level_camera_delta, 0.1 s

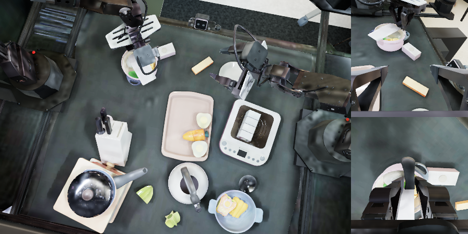R -118 677 354, 1 100 1, 92 -2 40, 17. L 118 606 263, -78 45 44, 42 -15 90, 61. Camera 759, 0 98 18, 100 0 0

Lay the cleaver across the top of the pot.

R496508498499499503485 L500500500
